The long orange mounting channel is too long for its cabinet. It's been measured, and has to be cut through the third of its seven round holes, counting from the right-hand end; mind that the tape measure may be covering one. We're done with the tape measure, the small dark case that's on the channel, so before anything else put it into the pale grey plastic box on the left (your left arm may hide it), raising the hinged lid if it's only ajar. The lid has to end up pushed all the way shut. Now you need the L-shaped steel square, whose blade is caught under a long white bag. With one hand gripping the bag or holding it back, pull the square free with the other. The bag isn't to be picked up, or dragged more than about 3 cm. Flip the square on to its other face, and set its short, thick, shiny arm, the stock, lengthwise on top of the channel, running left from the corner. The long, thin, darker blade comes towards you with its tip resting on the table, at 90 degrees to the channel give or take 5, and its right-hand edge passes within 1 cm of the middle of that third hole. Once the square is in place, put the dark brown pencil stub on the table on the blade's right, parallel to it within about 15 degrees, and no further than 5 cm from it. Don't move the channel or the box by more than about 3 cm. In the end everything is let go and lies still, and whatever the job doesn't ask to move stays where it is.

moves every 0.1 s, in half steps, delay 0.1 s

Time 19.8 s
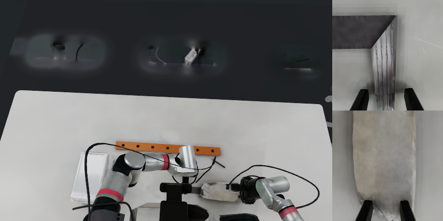C565 R594832294474596503512500599037e620745234 L526836319500600500400500508049e469746305

hold
hold
hold
R500502500 L500504498
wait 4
L500504500
R498502500 L500506500
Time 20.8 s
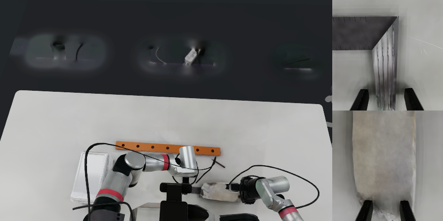C565 R594832294474596503512500599037e620745234 L526837319500600500400500508049e470746305

R498504500 L500508500
L500506500
R498502500 L500506500
R498504500 L500506500
